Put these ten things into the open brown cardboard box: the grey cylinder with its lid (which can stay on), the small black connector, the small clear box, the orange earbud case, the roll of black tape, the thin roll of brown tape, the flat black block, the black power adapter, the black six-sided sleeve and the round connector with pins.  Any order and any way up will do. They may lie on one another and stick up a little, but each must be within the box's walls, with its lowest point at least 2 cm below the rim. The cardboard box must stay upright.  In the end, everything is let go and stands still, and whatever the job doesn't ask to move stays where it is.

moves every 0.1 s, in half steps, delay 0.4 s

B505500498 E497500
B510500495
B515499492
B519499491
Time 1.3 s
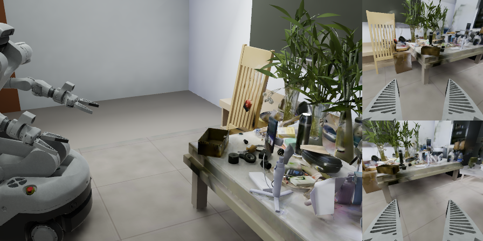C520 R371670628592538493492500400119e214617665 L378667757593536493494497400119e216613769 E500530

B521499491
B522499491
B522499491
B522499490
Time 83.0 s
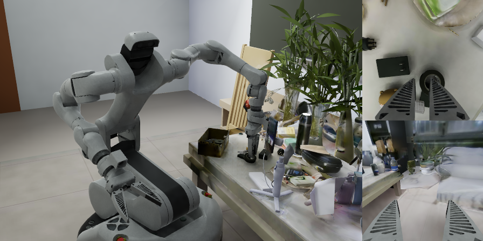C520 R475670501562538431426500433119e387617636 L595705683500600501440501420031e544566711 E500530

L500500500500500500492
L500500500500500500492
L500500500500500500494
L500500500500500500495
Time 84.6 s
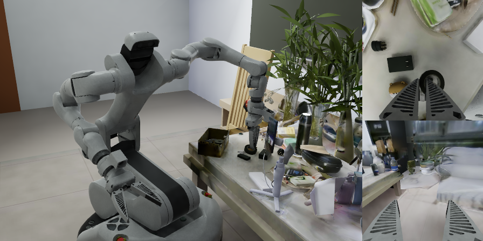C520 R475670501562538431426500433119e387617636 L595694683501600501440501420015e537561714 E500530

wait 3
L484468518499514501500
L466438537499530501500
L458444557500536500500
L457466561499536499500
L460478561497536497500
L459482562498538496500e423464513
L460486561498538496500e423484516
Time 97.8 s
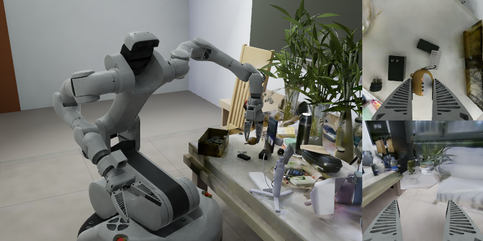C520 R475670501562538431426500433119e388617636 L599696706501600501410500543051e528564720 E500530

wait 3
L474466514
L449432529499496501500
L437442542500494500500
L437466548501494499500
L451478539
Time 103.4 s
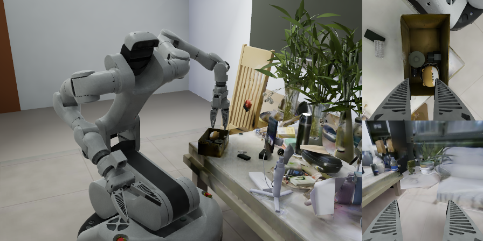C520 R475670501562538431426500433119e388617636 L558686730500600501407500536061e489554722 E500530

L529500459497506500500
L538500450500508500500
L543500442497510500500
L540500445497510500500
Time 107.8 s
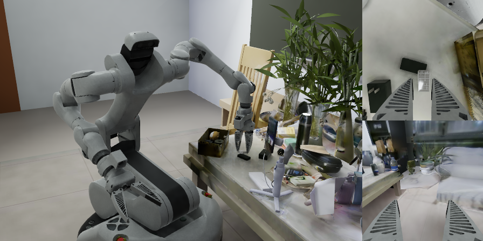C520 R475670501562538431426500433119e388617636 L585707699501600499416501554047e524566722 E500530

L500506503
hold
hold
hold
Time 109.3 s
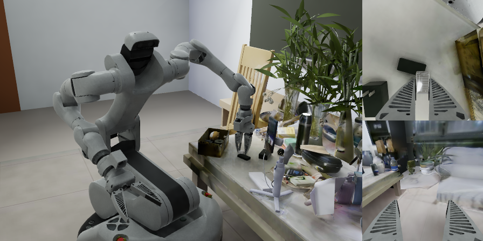C520 R475670501562538431426500433119e388617636 L585709699501600500416501554030e525568722 E500530

L494480503501500501506
L489460503
L493446502
L500442497
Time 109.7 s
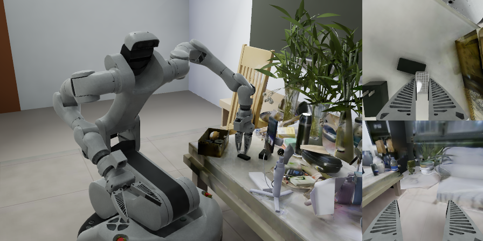C520 R475670501562538431426500433119e388617636 L585709699501600500416501554029e524567722 E500530

L501466496
L494492497
L494500497
L494500497
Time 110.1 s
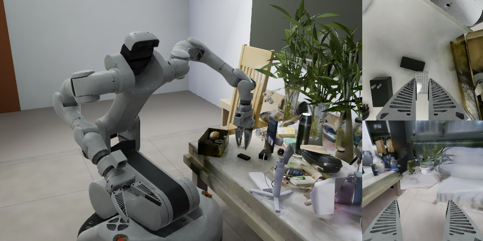C520 R475670501562538431426500433119e388617636 L585699699501600501416500554029e521564722 E500530

L496500496
L496500496
L497500497
hold
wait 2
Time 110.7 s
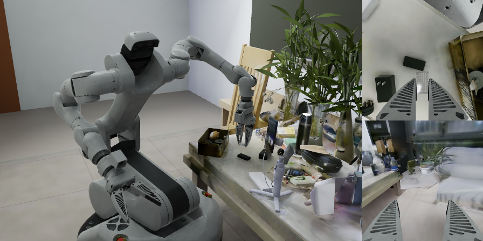C520 R475670501562538431426500433119e388617636 L585698699501600501416500554029e519562723 E500530

L473464503503494500500
L448430506506490500500
L433438511506486497500
L428462513506484497500
L451478509504488496500
L449486511504488496500
L438490514507486495500
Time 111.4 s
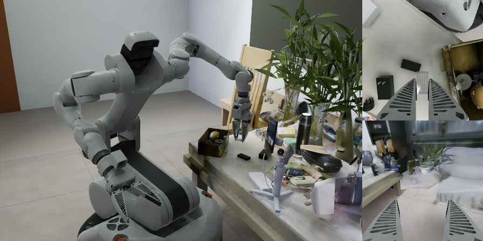C520 R475670501562538431426500433119e388617636 L577689699501600503414499550029e511558723 E500530

L458492516507490495500
L461494516504490496500
L448498518507490495500
L444498516507488495500
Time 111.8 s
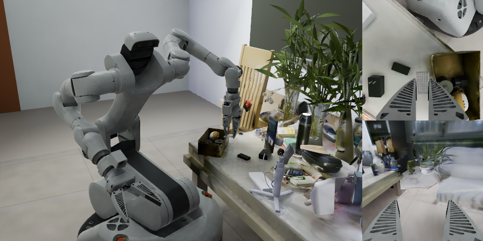C520 R475670501562538431426500433119e388617636 L564686699502600506410499543029e498553722 E500530

L452496513505488494500
L471508511504492496500
L483520509504494496500e475522504
L493528507504496496500e488532510
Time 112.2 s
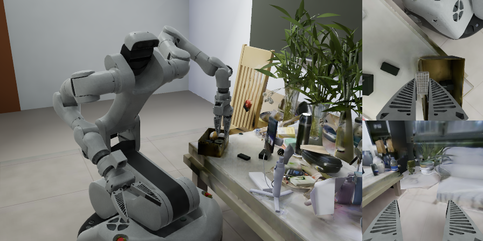C520 R475670501562538431425500433119e388617636 L554685701503600508407500537029e489550721 E500530

L499530501
L503526503
L503522503
L504522504
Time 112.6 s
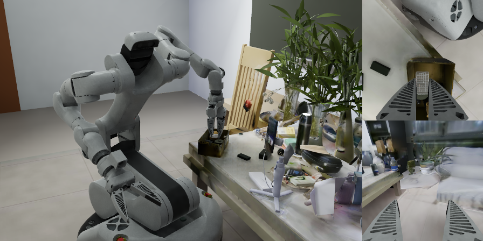C520 R475670501562538431425500433119e388617636 L548689702504599511406500533029e483551720 E500530

L506522505
L507522504
L509522502e505528510
L508524500e506530511
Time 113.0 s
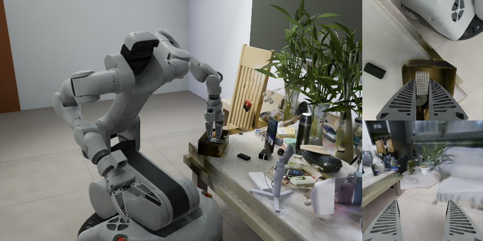C520 R475670501562538431425500433119e388617636 L546694702504599511405501533029e484555721 E500530

L507524498
L508522500
L510522501
L510522501
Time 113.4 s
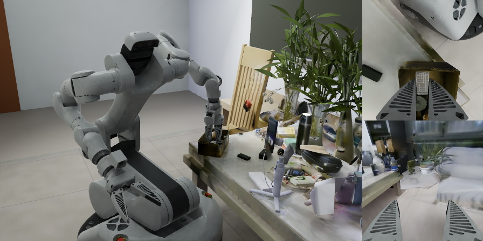C520 R475670501562538431425500433119e388617636 L546699701504599511405501533029e485558723 E500530

L510518501
L510514501
L507512501
L504512501
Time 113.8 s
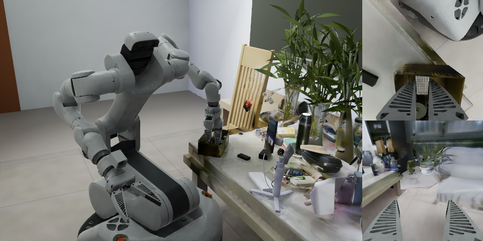C520 R475670501562538431425500433119e388617636 L545703701504599511405501532029e487561724 E500530

L506512503501498499500
L506512503
L506508503
L507504504
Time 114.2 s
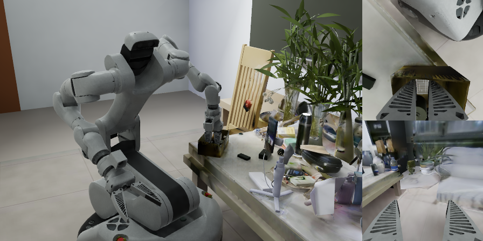C520 R475670501562538431425500433119e388617636 L545706700504599511405501532029e489564725 E500530

L509500502
L509500502
L509500502
L507500504
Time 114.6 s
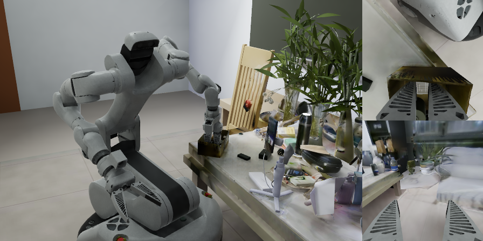C520 R475670501562538431425500433119e388617636 L545707700504599511405500532029e489565725 E500530

L506500503
L504500501
hold
hold
hold
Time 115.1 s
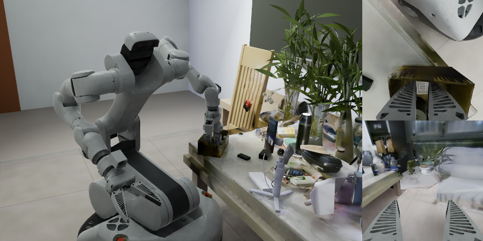C520 R475670501562538431425500433119e388617636 L545708701505599511405501532029e489565726 E500530

hold
L500498500501500501514
L500496500501500501511
L494478503500500503507
L487460505
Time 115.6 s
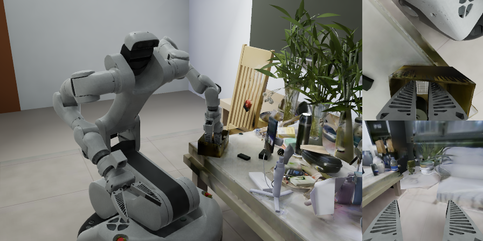C520 R475670501562538431425500433119e388617636 L546708701505599511405501532029e490565726 E500530

L482438502
L487420499500500506500
L508422491499486504500
L528432482496474502500
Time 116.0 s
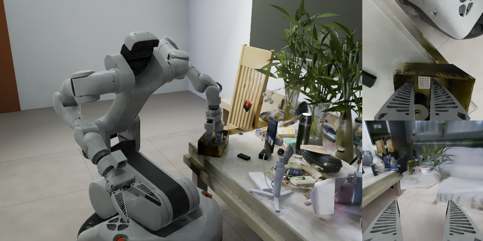C520 R475670501562538431425500433119e388617636 L546703702505599512405501532039e488562725 E500530

L548458474494464497500e536500506
L558480469493462496500e564506513
L556496475496462499500
L554502477494460500500
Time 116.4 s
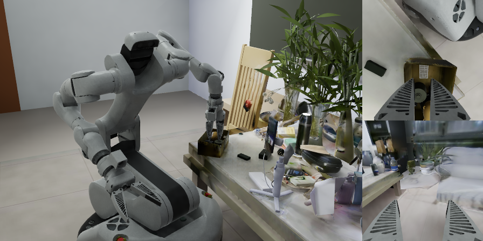C520 R475670501562538431425500433119e388617636 L549688701503599512403500523039e486556722 E500530

L553504472493460499500e574524508
L554504471493460499500e574516503
L550506478494462500500
L551508477494462500500
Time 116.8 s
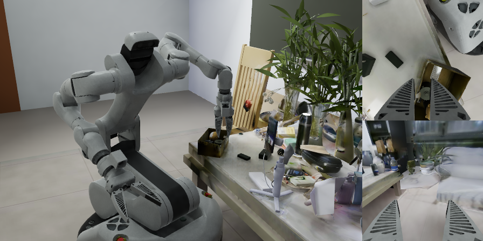C520 R475670501562538431426500433119e388617636 L561685697502600510400502496039e496559724 E500530

L551508474493462499500
L553508472493464499500e558534493
L546512474493468499500e555530491
L542512481497474500500
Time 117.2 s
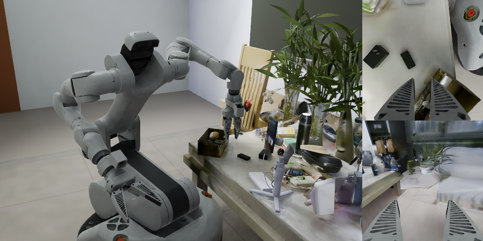C520 R475670501562538431426500433119e388617636 L571686693501600506405503468039e509566725 E500530

L523510483497484500500
L519510491497488500500
L511514494497486503500
L513514495499488501500e528482488
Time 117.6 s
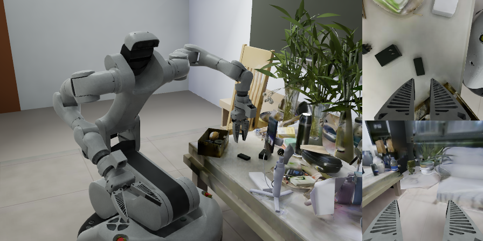C520 R475670501562538431426500433119e388617636 L581689689501600502415502447039e518571724 E500530

L507510495500492500500
L501510496499494501500
L497512494497494503500
L496514496499494504500e515488492
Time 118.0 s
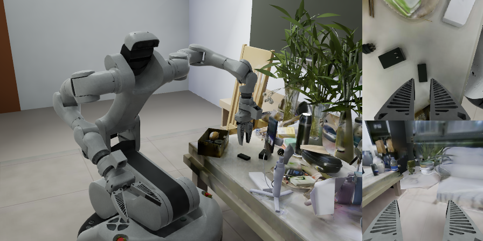C520 R475670501562538431425500433119e388617636 L585691688501600501420502439039e524571723 E500530

L497512494500494503500e515482492
L497512497
L496510496499498501500
L494506495
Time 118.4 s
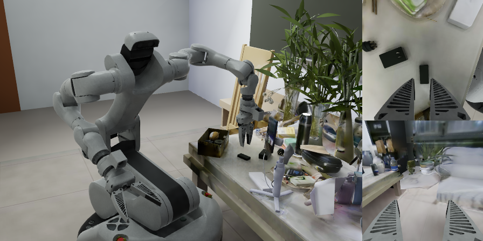C520 R475670501562538431425500433119e388617636 L586693688501600501423501436039e526570722 E500530

L497502492e504488496
L497500492e504486496
L496502496
L494502495
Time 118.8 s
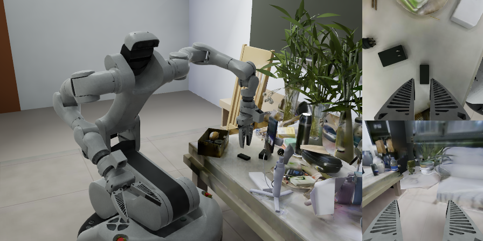C520 R475670501562538431425500433119e388617636 L586695688500600502424502434039e528569721 E500530

L496500496
L497500494
hold
hold
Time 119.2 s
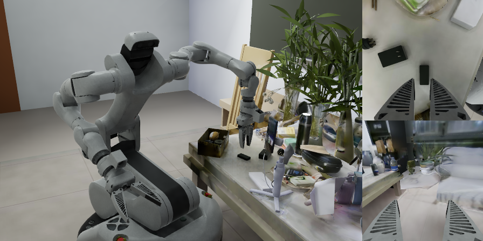C520 R475670501562538431425500433119e388617636 L586695688500600501425501434039e528568720 E500530

hold
L503516497499500499510
L505534494497498497510
L505540494499498499506
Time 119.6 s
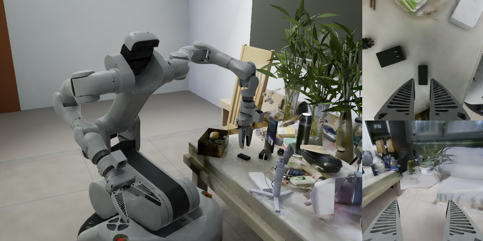C520 R475670501562538431425500433119e388617636 L585695687500600501425500434039e528568720 E500530

L508534494e524488486
L505520494e522472485
L497520506
L496522507
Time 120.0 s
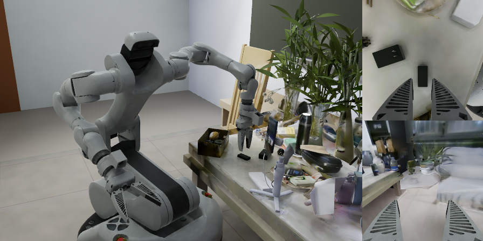C520 R475670501562538431425500433119e388617636 L585700687500600500425501434048e529569720 E500530

L497522503
L501512501e514486491
L501510501e514482488
L495512506
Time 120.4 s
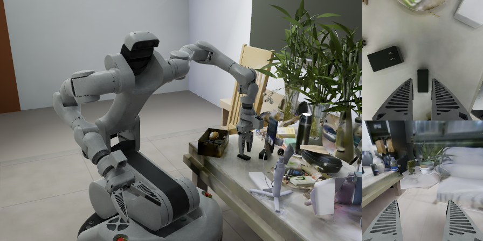C520 R475670501562538431425500433119e388617636 L586704687501600500425500434048e533567718 E500530

L492514506
L494512503
L497512503501500501500
L499508501
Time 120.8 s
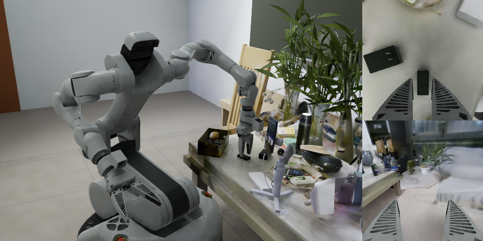C520 R475670501562538431425500433119e388617636 L586707687501600500425501434048e534566717 E500530

L500504500
hold
hold
hold
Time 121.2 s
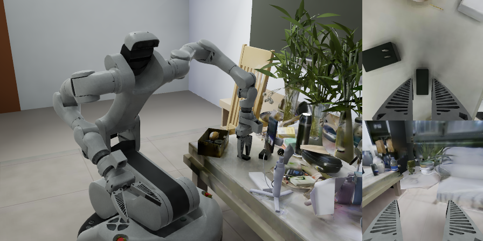C520 R475670501562538431425500433119e388617636 L585709687500600501425501434048e535566717 E500530

L499502501500498500495
L500502500500498500495
L500500500500500500492
L500500500500500500492
L499500501500500500492
L500500503500500500492
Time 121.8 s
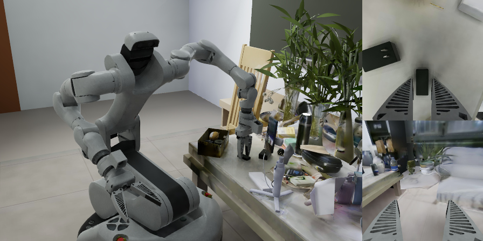C520 R475670501562538431425500433119e388617636 L585709687500600500425501434042e535567716 E500530

L501500501500500500492
L501500501500500500492
L501500501500500500495
L501500501500500500495
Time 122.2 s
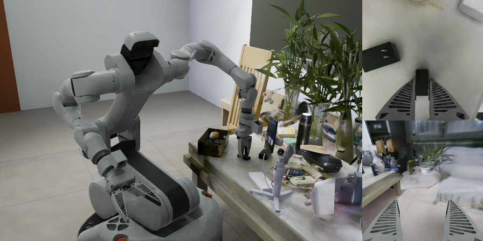C520 R475670501562538431425500433119e388617636 L585709687500600500425500434030e535567716 E500530

L496480504501500501506
L492460506
L492446506
L499442501
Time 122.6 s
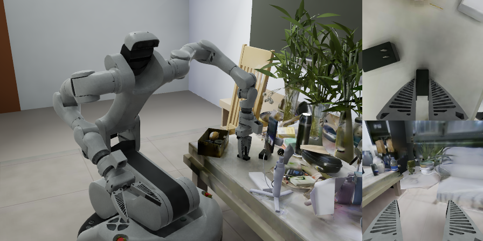C520 R475670501562538431425500433119e388617636 L585709687500600500425500433029e535566717 E500530

L497466500
L490492502
L490500499
L493500499
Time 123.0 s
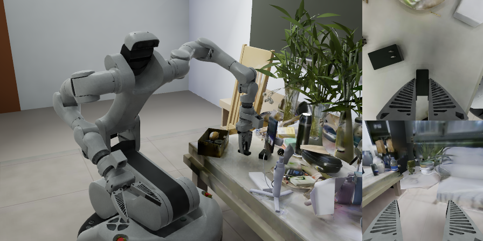C520 R475670501562538431425500433119e388617636 L586699687501600501425501434029e533563717 E500530

L493500499
L493500499
L494500497
hold
hold
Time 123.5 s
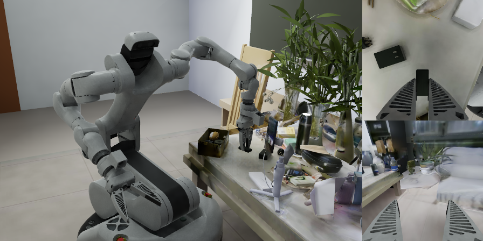C520 R475670501562538431425500433119e388617636 L586698687500600501425501434029e532562717 E500530

hold
hold
L485468508500516500500
L467438516501532501500
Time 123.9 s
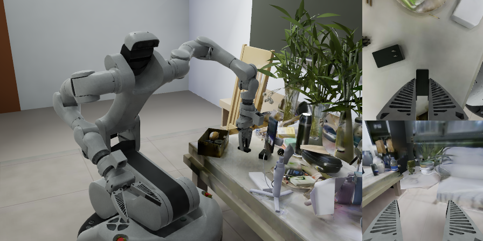C520 R475670501562538431425500433119e388617636 L585698687499600501425500433029e530559717 E500530

L454446523501540501500
L449464523500540500500e434452507
L450476522500540500500e430468511
L451482518499540499500
L453488519499540499500
L449490523500540500500e434478501
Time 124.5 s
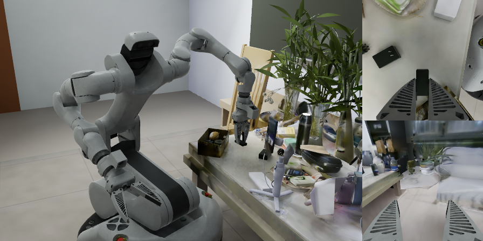C520 R475670501562538431425500433119e388617636 L577688690499600501411500455029e522550717 E500530

L449494526500540500500e429492506
L453496519499540499500
L451496520499540499500
L446496526500540500500e426498497
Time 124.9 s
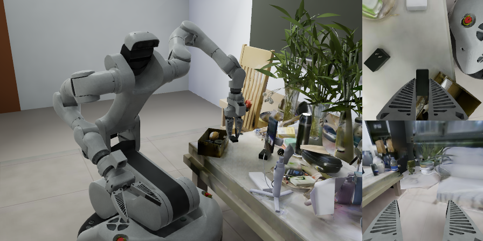C520 R475670501562538431425500433119e388617636 L567685694499600501402499481029e510544717 E500530

L445498528500540500500e417512502
L451498520497538497500
L464502513497528497500
L474504511500520497500e448526504
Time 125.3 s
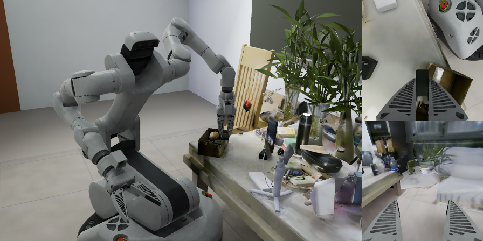C520 R475670501562538431425500433119e388617636 L557685699499600501400499509029e498541717 E500530

L485510511501512499500e452546513
L494516500499506499500
L501524499
L501528501e488544516
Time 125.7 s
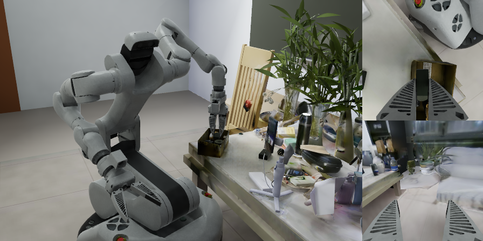C520 R475670501562538431425500433119e388617636 L549685703501600501404500529029e487543717 E500530

L504530498e487550518
L505530494
L503530494
L502530491
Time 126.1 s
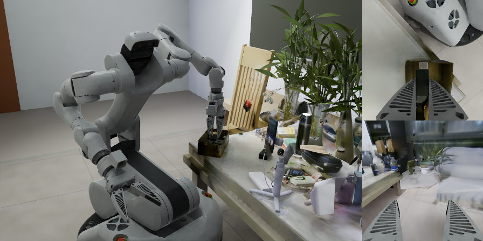C520 R475670501562538431425500433119e388617636 L547689703500600500405500532029e483550719 E500530

L504530493
L504530496
L504520498
L504516501
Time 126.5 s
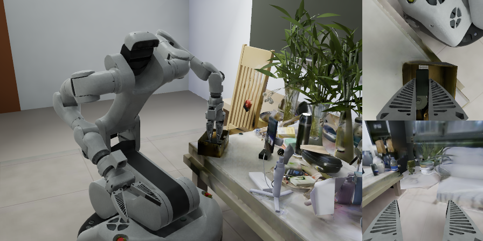C520 R475670501562538431425500433119e388617636 L547695702501600500405501531029e483556722 E500530

L503518503
L504518504
L506512503
L503512503
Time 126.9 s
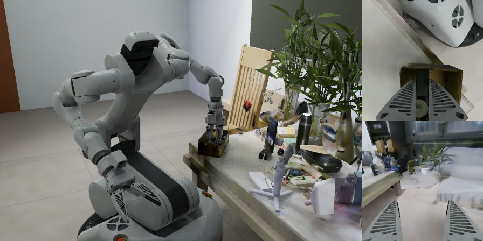C520 R475670501562538431425500433119e388617636 L546700701501600500405501532029e485559723 E500530

L500512503
L502512504
L502512504
L502512504
